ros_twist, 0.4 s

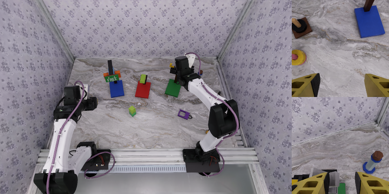R 471 -239 219, 82 -30 -49, -36 -93 -1, 29. L 250 312 199, 64 1 -77, 2 -100 0, 53. Camera -169 -1 957, 50 0 -86, 0 -100 -1

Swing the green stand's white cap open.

right_twist: {linear: {x: -0.019, y: -0.049, z: -0.019}, angular: {x: 0.00, y: 0.00, z: 0.00}}
right_gripper: {position: 0.030}
left_twist: {linear: {x: 0.000, y: 0.000, z: 0.000}, angular: {x: 0.00, y: 0.00, z: 0.00}}
left_gripper: {position: 0.054}
